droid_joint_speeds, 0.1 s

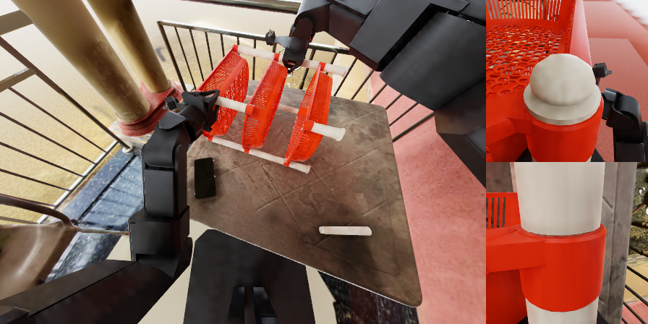R joints -83 12 77 -32 -48 46 63, 795 -149 212, 35 -2 -94, 88 -35 33, 21. L joints 12 -2 -4 118 92 43 -25, 592 102 240, 87 -49 -4, 4 -2 100, 24. Torso joints 114. Base. Camera 216 24 511, 50 1 -87, 0 -100 -1

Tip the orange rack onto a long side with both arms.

[0.00, 0.01, -0.01, -0.04, 0.01, -0.04, -0.02, 1.00, 0.00, -0.01, 0.01, -0.02, 0.00, -0.15, -0.02, 1.00, 0.000, 0.000, 0.000, 0.00]
